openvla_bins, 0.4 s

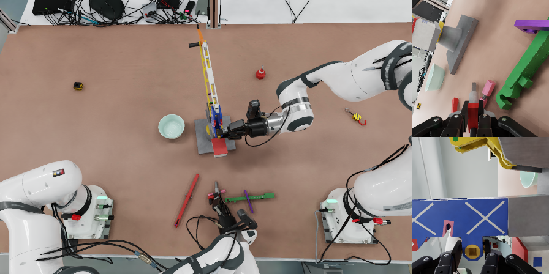R 55 -11 941, -98 19 -5, 3 40 92, 35. L 48 247 1015, -25 -62 74, 51 57 65, 16. Camera 1060, -3 -38 -93

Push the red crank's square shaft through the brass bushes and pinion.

128 128 128 128 128 128 0 128 126 122 128 127 128 0
